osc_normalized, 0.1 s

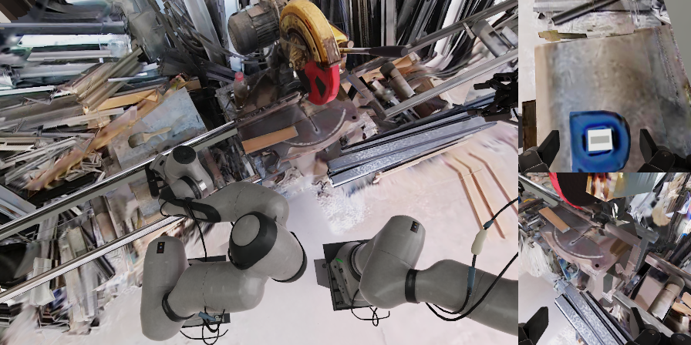R 429 -630 387, 36 61 -71, 86 -50 0, 89. L 346 383 26, -6 41 -91, 98 21 3, 86. Camera 25 39 1195, 29 -2 -96, -11 -99 -1

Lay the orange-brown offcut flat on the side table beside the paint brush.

[0.000, 0.000, 0.000, 0.000, 0.000, 0.000, -0.99, 0.002, -0.006, 0.097, 0.000, 0.000, 0.000, -0.94]
